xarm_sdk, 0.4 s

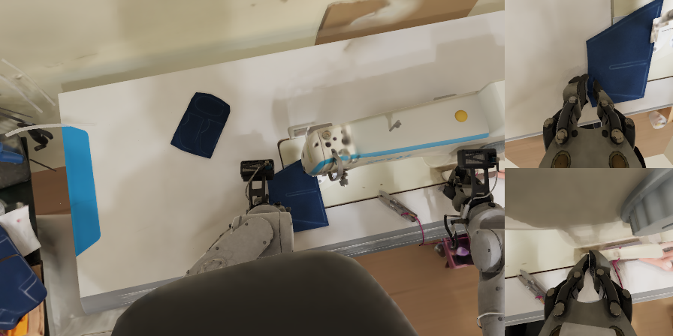R 328 -507 42, 74 -13 -66, -17 -99 1, 0. L 340 -89 17, 33 -16 -93, -15 -98 11, 8. Camera 181 -13 1035, 25 -5 -97, -21 -98 0
right.set_servo_cartesian([327.8, -506.5, 42.2, 179.4, -48.7, -9.4])
right.set_gripper_position(0)
left.set_servo_cartesian([340.2, -88.9, 17.4, 173.0, -20.4, -6.3])
left.set_gripper_position(55)

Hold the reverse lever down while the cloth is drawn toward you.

right.set_servo_cartesian([321.9, -505.4, 35.3, 179.9, -47.6, -10.0])
left.set_servo_cartesian([337.4, -90.2, 16.5, 172.4, -19.8, -5.7])
left.set_gripper_position(0)
